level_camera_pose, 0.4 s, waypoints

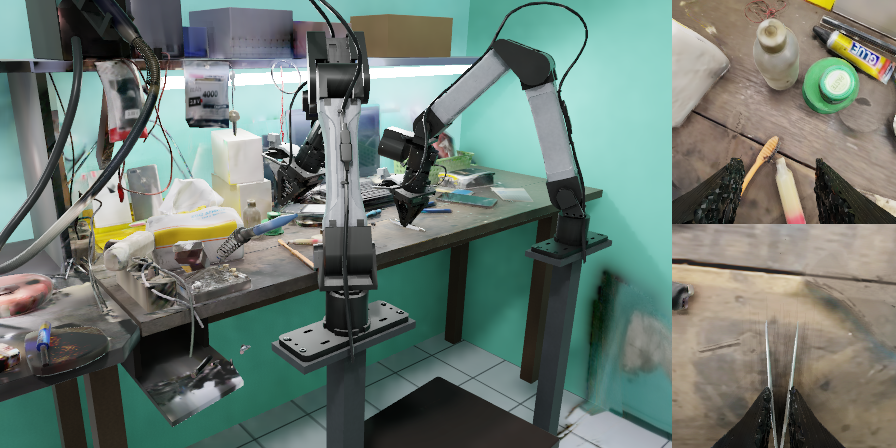R 174 402 1311, -15 97 18, 74 -1 67, 13. L -103 311 1185, -48 85 20, 47 6 88, 44. Camera 416, 0 30 95, 100 -1 0
R543600578485597518574499567013 L474578546452585520547506588044

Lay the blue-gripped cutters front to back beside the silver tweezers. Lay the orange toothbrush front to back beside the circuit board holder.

R544600579486597520575497567029 L475580542457588520554507584038
